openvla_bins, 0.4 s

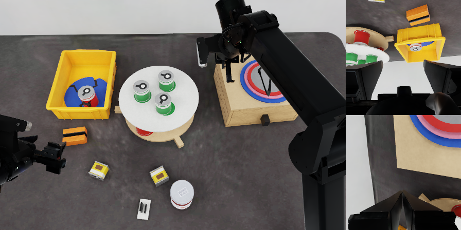R 136 -170 760, -7 -1 100, 5 100 2, 0. L -272 60 586, 18 -23 96, -97 -21 13, 64. Camera 734, -1 -51 -86

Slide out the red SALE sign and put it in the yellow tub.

147 123 136 123 130 184 0 128 128 128 128 128 128 187
